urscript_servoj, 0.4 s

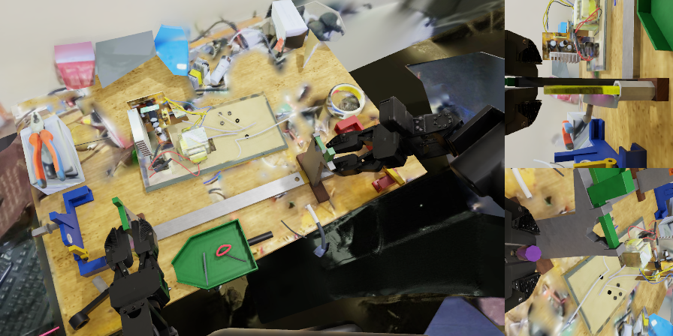R joints -20 -56 31 -93 -26 16 52, 470 -222 77, 26 72 -64, 94 -34 0, 19. L joints 20 50 -33 -140 -142 -6 -66, 373 213 153, 92 17 -34, -18 98 0, 12. Camera 157 24 823, 40 -9 -91, -21 -98 0
servoj([-0.3493, -0.9749, 0.5363, -1.6213, -0.4470, 0.2767, 0.9118]) # right
rq_move(197) # right
servoj([0.3507, 0.8748, -0.5794, -2.4367, -2.4753, -0.1102, -1.1491]) # left
rq_move(217) # left

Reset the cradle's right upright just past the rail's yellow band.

servoj([-0.3496, -0.9630, 0.5439, -1.5994, -0.4352, 0.2603, 0.9114]) # right
rq_move(255) # right
rq_move(255) # left
